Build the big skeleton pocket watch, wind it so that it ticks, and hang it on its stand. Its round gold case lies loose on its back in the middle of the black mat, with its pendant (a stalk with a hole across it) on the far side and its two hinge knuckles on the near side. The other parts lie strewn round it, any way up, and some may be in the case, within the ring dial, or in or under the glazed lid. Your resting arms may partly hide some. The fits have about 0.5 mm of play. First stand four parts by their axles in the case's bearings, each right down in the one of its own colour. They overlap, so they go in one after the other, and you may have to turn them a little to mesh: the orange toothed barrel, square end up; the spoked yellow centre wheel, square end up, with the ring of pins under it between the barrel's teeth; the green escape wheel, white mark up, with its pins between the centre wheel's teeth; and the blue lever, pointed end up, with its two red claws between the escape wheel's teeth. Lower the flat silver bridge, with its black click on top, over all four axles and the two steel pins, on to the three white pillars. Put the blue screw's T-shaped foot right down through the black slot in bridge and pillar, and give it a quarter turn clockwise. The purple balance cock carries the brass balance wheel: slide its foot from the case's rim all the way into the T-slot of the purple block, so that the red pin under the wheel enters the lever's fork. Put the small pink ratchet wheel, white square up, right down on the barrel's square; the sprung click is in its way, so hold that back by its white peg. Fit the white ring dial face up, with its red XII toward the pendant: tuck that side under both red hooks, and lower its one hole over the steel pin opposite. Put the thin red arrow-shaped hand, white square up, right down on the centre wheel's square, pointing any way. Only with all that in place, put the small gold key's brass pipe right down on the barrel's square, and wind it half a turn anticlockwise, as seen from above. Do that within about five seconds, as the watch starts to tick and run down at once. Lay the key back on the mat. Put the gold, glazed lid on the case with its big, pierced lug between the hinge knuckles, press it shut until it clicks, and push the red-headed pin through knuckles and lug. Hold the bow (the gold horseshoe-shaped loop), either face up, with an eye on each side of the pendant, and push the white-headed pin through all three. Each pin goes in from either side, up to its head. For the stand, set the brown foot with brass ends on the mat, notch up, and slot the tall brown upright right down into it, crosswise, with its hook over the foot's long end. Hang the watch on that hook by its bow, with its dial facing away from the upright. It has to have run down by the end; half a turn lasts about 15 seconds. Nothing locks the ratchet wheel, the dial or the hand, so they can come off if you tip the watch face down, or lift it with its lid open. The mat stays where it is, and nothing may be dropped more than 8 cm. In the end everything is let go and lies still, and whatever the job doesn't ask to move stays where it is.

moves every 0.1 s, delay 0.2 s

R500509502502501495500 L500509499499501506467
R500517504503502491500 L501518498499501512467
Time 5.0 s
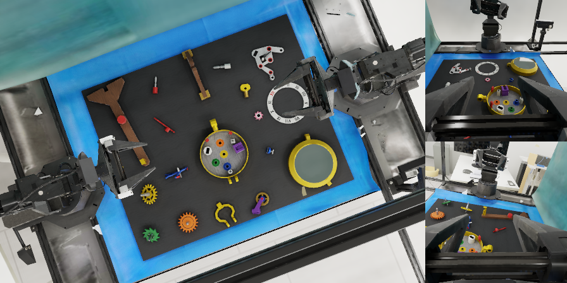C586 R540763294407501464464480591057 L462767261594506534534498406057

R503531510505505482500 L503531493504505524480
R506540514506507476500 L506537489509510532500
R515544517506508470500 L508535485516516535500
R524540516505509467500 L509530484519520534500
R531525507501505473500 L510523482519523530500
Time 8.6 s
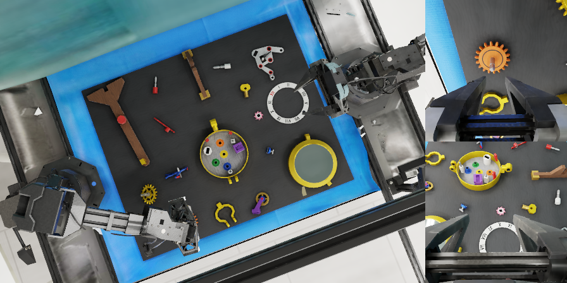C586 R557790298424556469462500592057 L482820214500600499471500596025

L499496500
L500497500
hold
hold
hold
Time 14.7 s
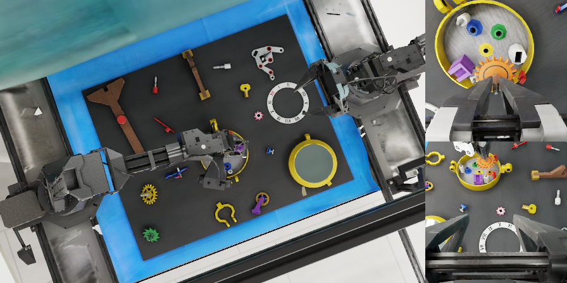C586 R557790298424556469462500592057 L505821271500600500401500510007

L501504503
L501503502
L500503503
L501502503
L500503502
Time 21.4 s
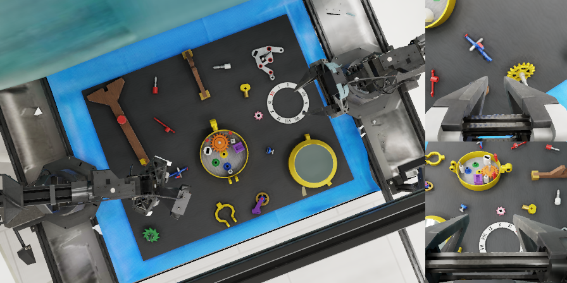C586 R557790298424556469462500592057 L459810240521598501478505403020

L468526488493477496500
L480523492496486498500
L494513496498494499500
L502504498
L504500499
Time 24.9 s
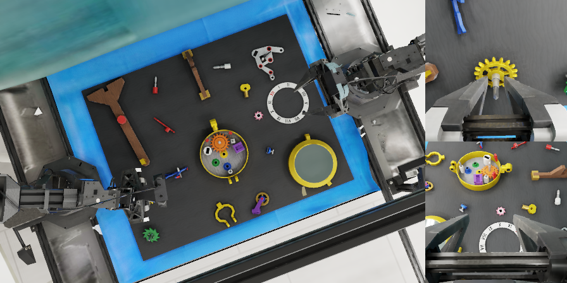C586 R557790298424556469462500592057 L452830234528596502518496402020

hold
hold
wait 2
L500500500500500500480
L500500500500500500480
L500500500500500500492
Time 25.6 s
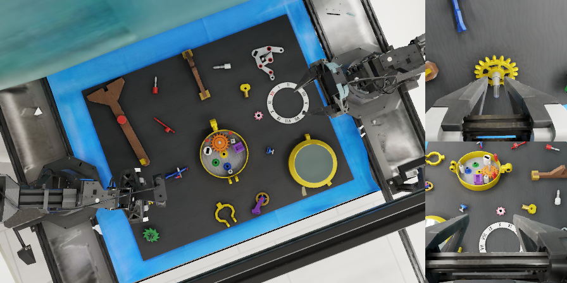C586 R557790298424556469462500592057 L451830234528596501519496402009

L500501500500500501493
L500501500500500501493
L499501500500500501493
L501494500500500499493
L501488500500500497493
L501486500500500496493
L503485500500500495493
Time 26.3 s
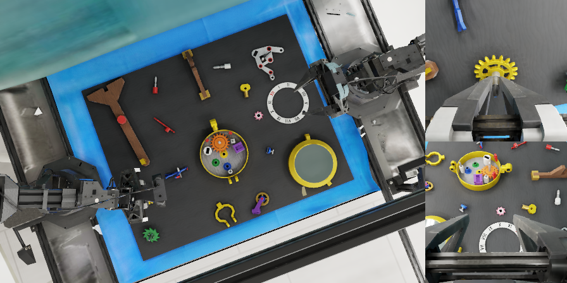C586 R557790298424556469462500592057 L451829234528596501519496402008

L502490500500500497493
L501495500
L501498500
L501498499
L501498500
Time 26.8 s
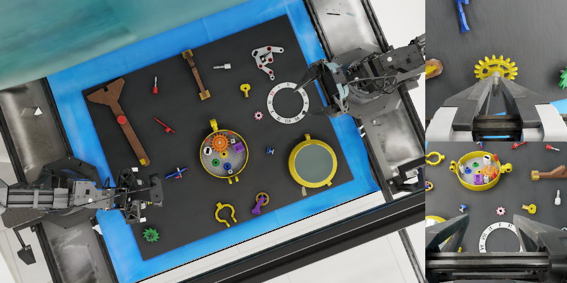C586 R557790298424556469462500592057 L451825235531595502519496402008

L501498500
hold
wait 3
L511489501497492500493
L522479502494484499493
L534474506490471499493
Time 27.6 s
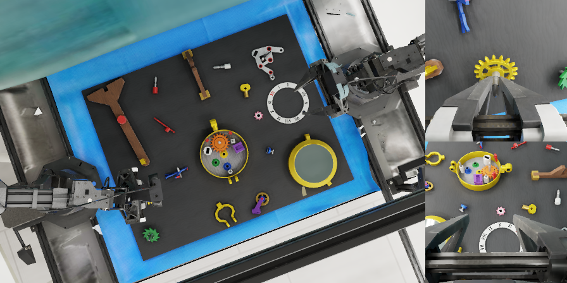C586 R557790298424556469462500592057 L451825235531595502520495402008

L539475510488462501493
L541478513487459502493
L542480514486458502493
L542483516486458501493
L542486517486458501493
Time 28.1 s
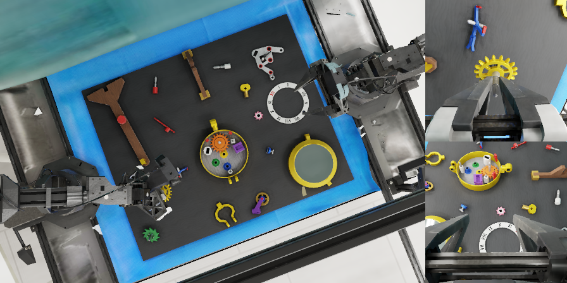C586 R557790298424556469462500592057 L467815238529596501569480431008

L542488519486458502493
L540490520486458502493
L540492522487458502493
L540493523487458502493
L538496525487458503493
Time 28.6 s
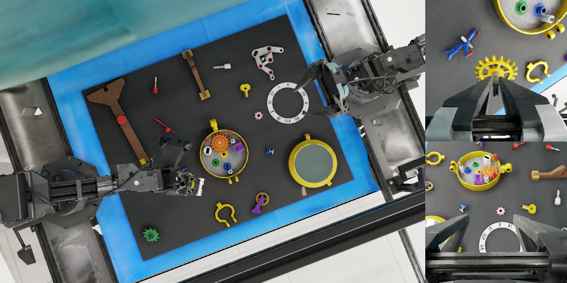C586 R557790298424556469462500592057 L484811245525597497597475496008

L538498526486458503493
L537501528486458503493
L536502529487458502493
L534506531487458502493
L532509531487459503493
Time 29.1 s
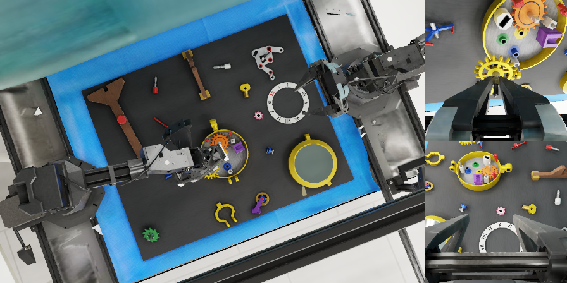C586 R557790298424556469462500592057 L499813256523597492578487561008

L524510525491469502493
L516510519494479501493
L507506509497490500493
L501502504498496500493
L500497502
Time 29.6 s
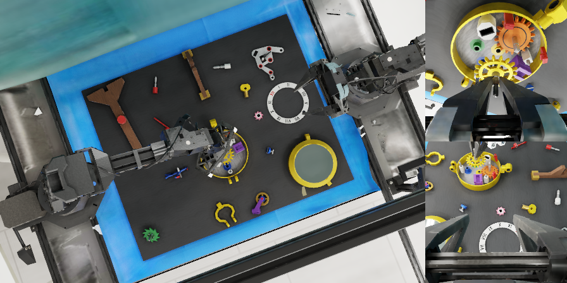C586 R557790298424556469462500592057 L508819264522597489546500589008

L500496503
L501495503
L501495504
L501494503
L501494503
L501495503
L501495502
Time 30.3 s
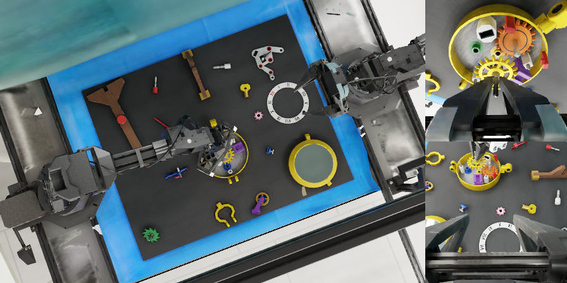C586 R557790298424556469462500592057 L508820265521597488544501590008

L502495501
L502495500
L501495500
L501496500
L501497500
hold
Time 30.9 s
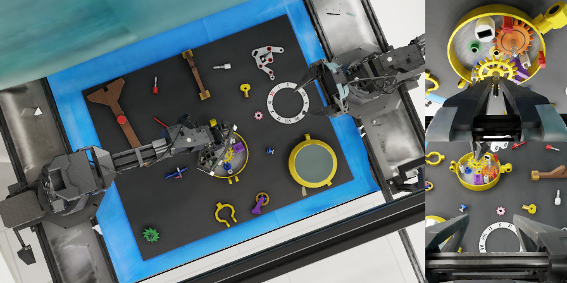C586 R557790298424556469462500592057 L508819265522597488544501590008

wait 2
L498509499500501501493
L496517499500502501493
L495522499500504501493
L494528498500504502493
L496522500500503502493
L498515500
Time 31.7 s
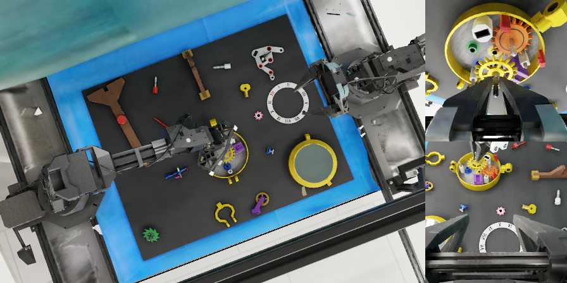C586 R557790298424556469462500592057 L508822265524596489546499589008

L497510500
L497510500
L498509500
L498509500
L498509500
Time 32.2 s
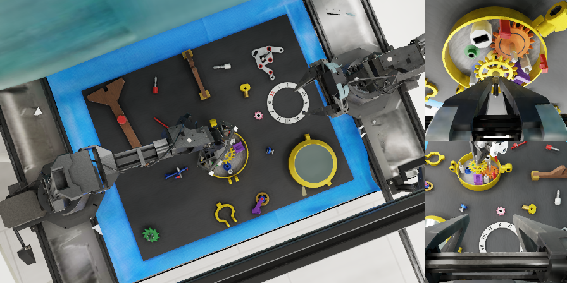C586 R557790298424556469462500592057 L508823265523597489547499588008

L498509500
L498507500
L499504501
hold
hold
hold
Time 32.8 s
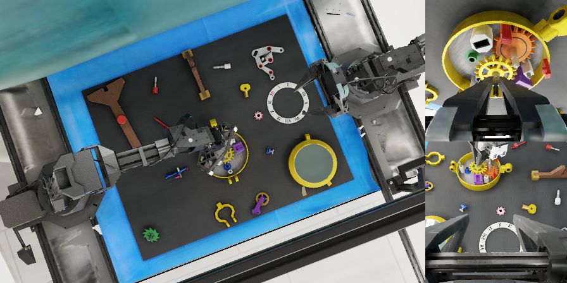C586 R557790298424556469462500592057 L508825265522597488548500588008

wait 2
L499502500
L500502499
L499504500
L498506499499500501493
L497507499
L497506498499499502493
L498506499
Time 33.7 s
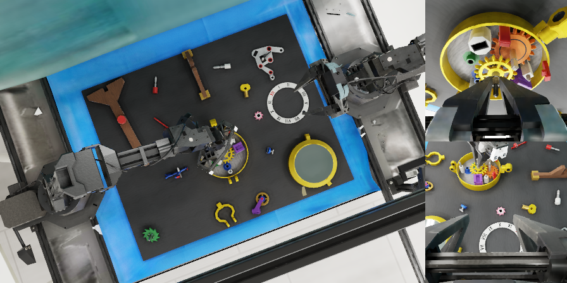C586 R557790298424556469462500592057 L508826266522597488548500588008

L500507500500499500493
L501504500
L500503499
L498502498
L498502498
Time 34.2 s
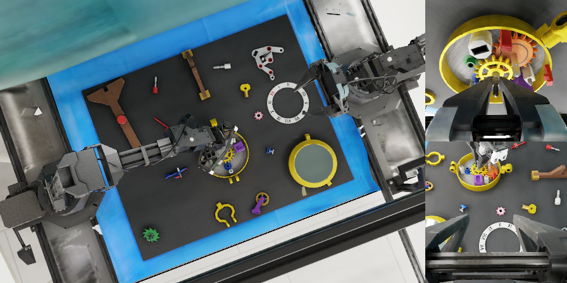C586 R557790298424556469462500592057 L508828266522597488547500588008

L498503498
L498502499
L498502499
L498502498
L498501498
L499501498
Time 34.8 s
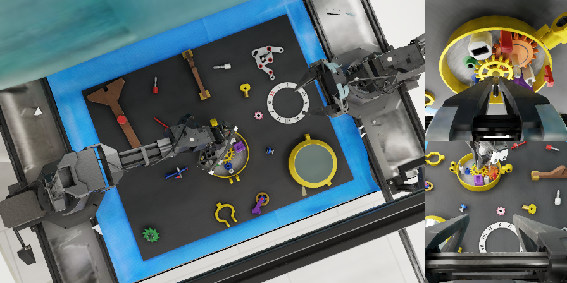C586 R557790298424556469462500592057 L508828266522597488547500588008

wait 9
L500500500500500501514
L500500500500500501514
L499501500500501501511
L502498500
L503498501
L502498501
L502498501
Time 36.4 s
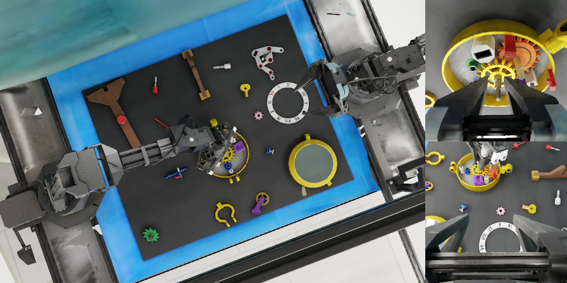C586 R557790298424556469462500592057 L507829265521597488547501588020

L500488502
L498478503
L498463499501503497500
L500451494501505496500
L488453471501515498500
L476460449501524501500
L466469433502532502500
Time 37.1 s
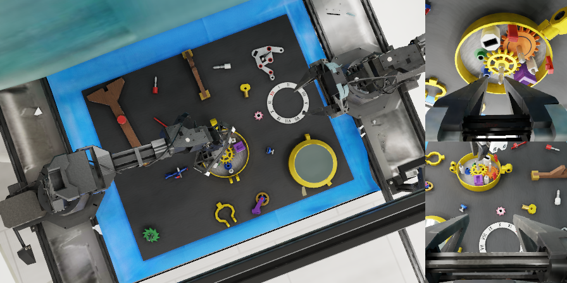C586 R557790298424556469462500592057 L504818263519597486553501585020

L461476429501534502500
L456483433501535501500
L453488436501536501500
L447495440501537501500
L443499443500538502500
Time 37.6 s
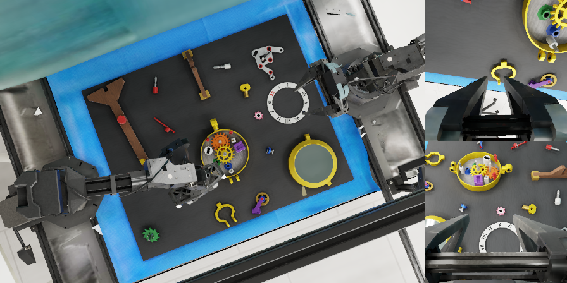C586 R557790298424556469462500592057 L488808232508598480589502546020

L439508450500538502500
L436514455500538502500
L443521465500532502500
L450527474500527502500
L466527486500516501500
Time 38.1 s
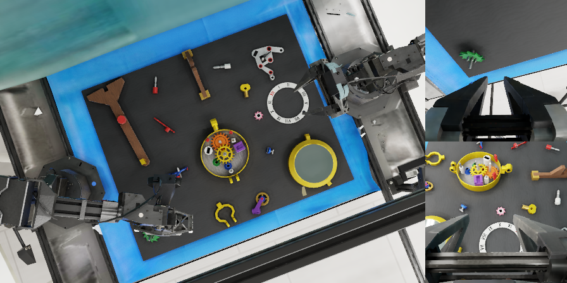C586 R557790298424556469462500592057 L463811209494598481599504488020

L479524493500508501500
L493514497500503500500
L501505498500501499500
L501503499
L500503500
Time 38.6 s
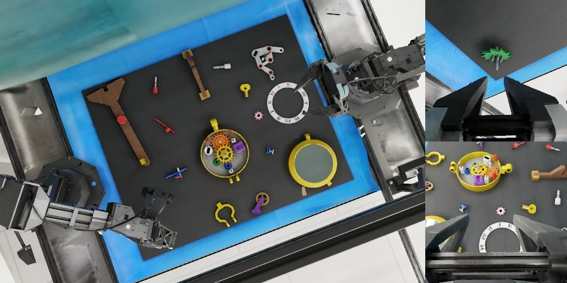C586 R557790298424556469462500592057 L455818205492598481596503474020

L499503500
L499503500
L499503500
L499503500
L499503500
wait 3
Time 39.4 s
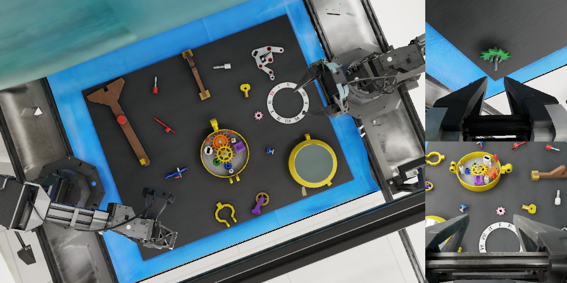C586 R557790298424556469462500592057 L455819205492598482596503474020

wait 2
L496511499500500501500
L491522497
L492527495
L495526494
L498520496
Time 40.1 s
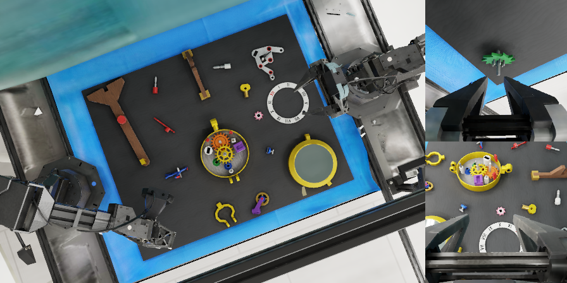C586 R557790298424556469462500592057 L453824204491598482596504474020

L499515497
L502507497
L504501497499500499500
L504498498
L504498499
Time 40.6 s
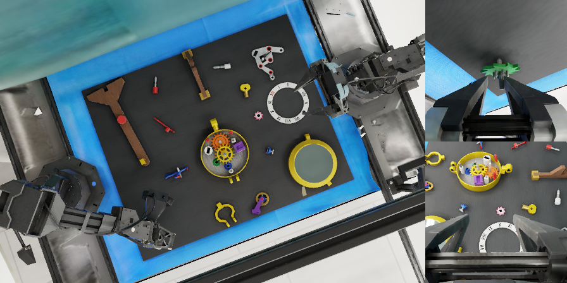C586 R557790298424556469462500592057 L453831203491598482596504474020

L504498499
L503499499
L503499499
L503498499
L503498499
L503498499
L502499500
hold
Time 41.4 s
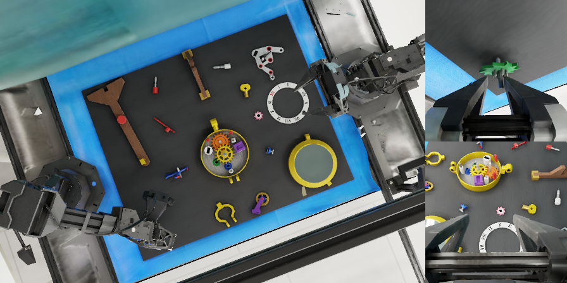C586 R557790298424556469462500592057 L453831202491598481596503473020

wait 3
L504498499499500502500
L508497498499500504500
L506498499499500507500
L504500500500499508500
L502501501500499508500
L501501501500499508500
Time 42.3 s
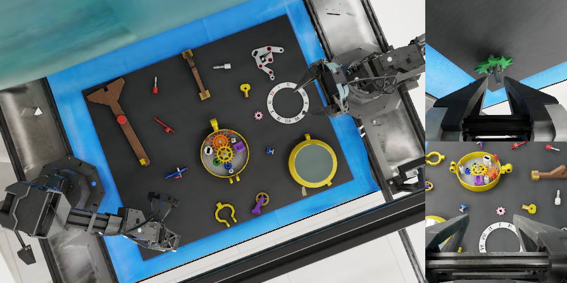C586 R557790298424556469462500592057 L456830201486597480596508473020

L498502503500499506500
L494504504501499505500
L495503503
L497502502
L498502502
